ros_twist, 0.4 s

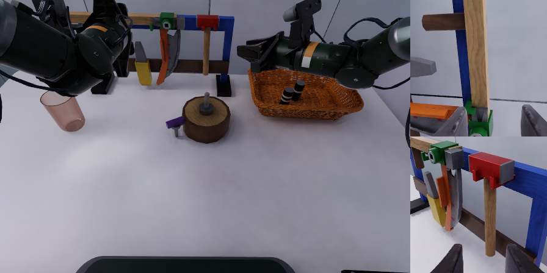R 463 -122 192, 64 74 -22, 75 -66 -3, 29. L 459 145 240, 99 1 -15, 15 2 99, 39. Camera -19 -18 439, 65 -3 -76, 0 -100 3

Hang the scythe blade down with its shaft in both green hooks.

right_twist: {linear: {x: 0.000, y: 0.000, z: 0.000}, angular: {x: 0.00, y: 0.00, z: 0.00}}
right_gripper: {position: 0.030}
left_twist: {linear: {x: 0.000, y: 0.000, z: 0.001}, angular: {x: 0.00, y: 0.00, z: 0.00}}
left_gripper: {position: 0.040}
